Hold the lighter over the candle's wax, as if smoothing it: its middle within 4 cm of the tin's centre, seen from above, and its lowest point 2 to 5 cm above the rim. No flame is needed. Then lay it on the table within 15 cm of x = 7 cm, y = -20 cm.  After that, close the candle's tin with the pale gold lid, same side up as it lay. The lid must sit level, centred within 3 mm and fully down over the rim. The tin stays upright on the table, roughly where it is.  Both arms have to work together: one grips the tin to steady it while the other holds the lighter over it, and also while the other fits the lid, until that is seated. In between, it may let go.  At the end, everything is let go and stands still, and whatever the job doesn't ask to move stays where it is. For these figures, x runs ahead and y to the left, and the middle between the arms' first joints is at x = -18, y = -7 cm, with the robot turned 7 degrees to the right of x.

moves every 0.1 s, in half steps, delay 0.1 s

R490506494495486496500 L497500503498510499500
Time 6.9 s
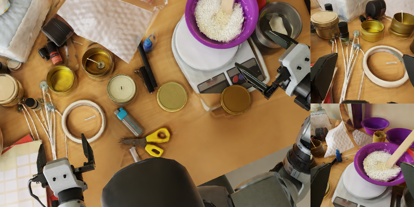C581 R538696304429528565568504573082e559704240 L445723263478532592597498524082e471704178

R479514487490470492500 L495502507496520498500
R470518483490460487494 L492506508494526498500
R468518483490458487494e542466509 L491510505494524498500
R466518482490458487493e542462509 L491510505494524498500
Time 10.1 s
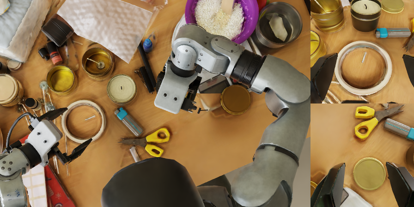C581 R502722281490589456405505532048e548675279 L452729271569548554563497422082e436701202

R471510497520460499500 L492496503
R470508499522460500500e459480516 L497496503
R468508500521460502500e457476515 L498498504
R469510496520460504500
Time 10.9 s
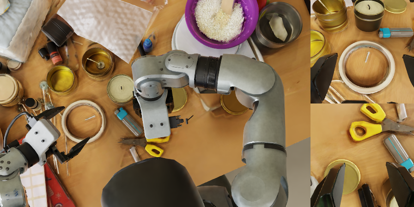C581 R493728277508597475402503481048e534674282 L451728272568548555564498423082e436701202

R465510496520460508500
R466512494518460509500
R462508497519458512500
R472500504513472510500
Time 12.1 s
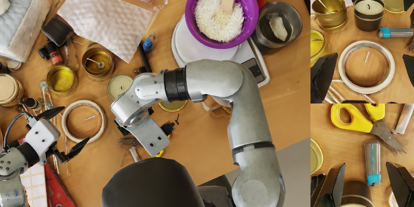C581 R484735273505600497423501436048e523671282 L451728272568548555564498423082e436701202

R476494501507484509500
R481492505506490507500
R484490508504496506500
R484488507502500505500
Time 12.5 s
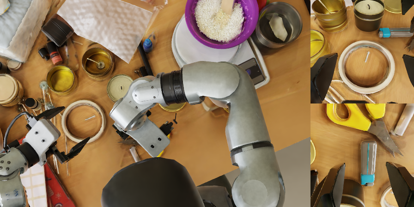C581 R482736272503600498428501430048e522672282 L451728272568548555564498423082e436701202

R486488507
R486488507
R486488507
R487490505
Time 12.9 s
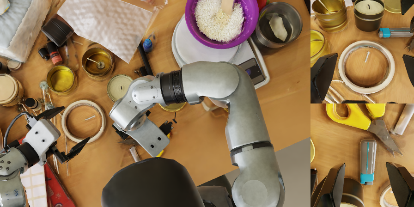C581 R481735273502600499428501431048e522672282 L451728272568548555564498423082e436701202

R492492503
R496496500
hold
hold
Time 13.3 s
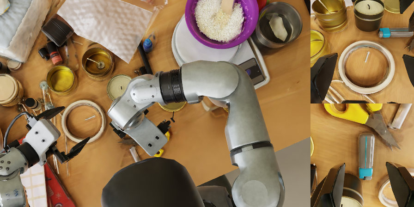C581 R480734273501600499428500431048e521672281 L451728272568548555564498423082e436701202

hold
R493520506500498500492
R487540512500498500492
R491546516503498499492
R500540515
R502528510
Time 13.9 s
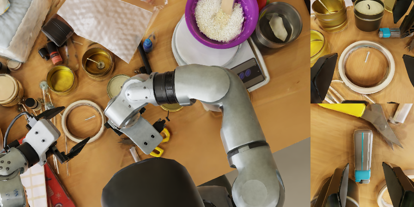C581 R478740274500600499428499430038e518674280 L451728272568548555564498423082e436701202

R504522506
R505514504
R506508500
R506506500501498498472
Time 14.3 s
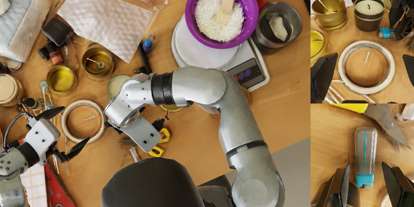C581 R478742275500600500428499431037e517675279 L451728272568548555564498423082e436701202

R504506500501498498472
R506506500501498498485
R506506500502498496489
R504506500501498498489
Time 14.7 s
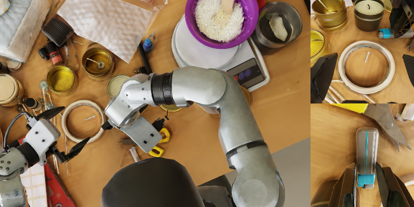C581 R477742275500600500429500430021e517675280 L451728272568548555564498423082e436701202

R504504500501498498489
R497478492499514497490
R489454485499530497490
R483434478496542498490
R484428481496544500490
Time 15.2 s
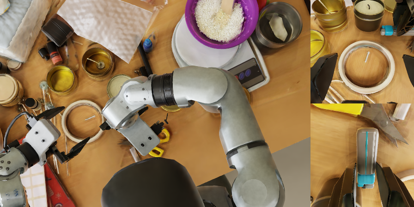C581 R477737273502600500420502440021e518674280 L451728272568548555564498423082e436701202

R488428487496546500490
R489428489496546500490
R490430502496546500490
R494434515496544500490e508450508
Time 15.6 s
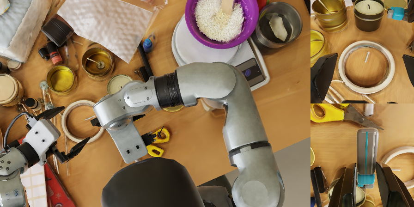C581 R476725272503600498407502464021e520669281 L451728272568548555564498423082e436702202

R499450534495542502490e510450506 L521508517
R504470543496542500490 L544516535
R505488535496530500490 L543518533500500500500
R502490538497528501490 L545522532498500499494
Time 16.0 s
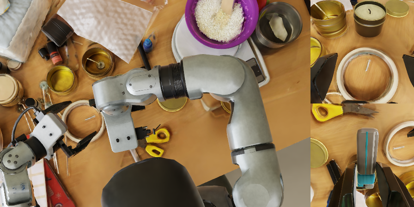C581 R477719278502600496401502486021e521663282 L457730277569547555564498423082e437704206

R503492545499530502490e504480502 L551524538498500499494
R501494544499530502490e502480501 L551524538
R505500545497530501490 L550526536
R506502544497530501490 L546526534499500502500
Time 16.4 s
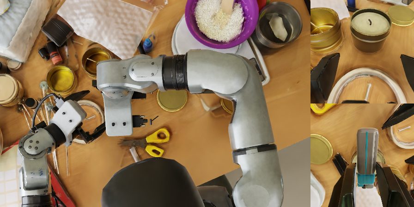C581 R478719285502600495400502503021e522662283 L466733284569546556564498423076e441707211

R505500541498528504490 L543524531
R503498529499520502490 L528518520
R501498529499520502490e496490498 L525512517
R500500530499520502490e494490498 L525508519500502500500
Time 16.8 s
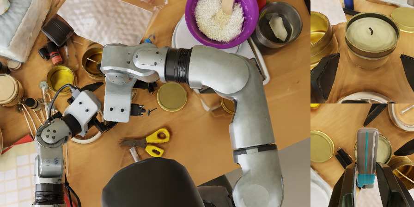C581 R479720291501600494401502516021e523662283 L471736288569547556564498423076e444708216

R501500529499518502490 L524508516
R501500524499516502490 L519508512
R499496517499510502490 L514506508
R499496508499506502490 L514502508
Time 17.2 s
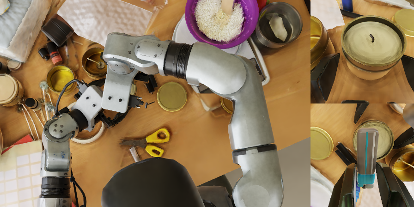C581 R480721295500600493403501526021e522661283 L474738291569547555564497423076e446709219

R498496504 L515502511
R497496503 L517502511
R497496503e494486498 L514502508
R497496503e494486498 L509500504
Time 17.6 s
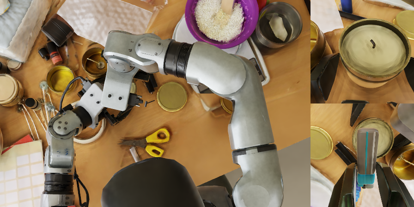C581 R479721296499600493404501526021e522661283 L476739292569547555564497423076e447709220

L506498502
L506496502504502500478
L506496502504502500478
L506496502503502499489
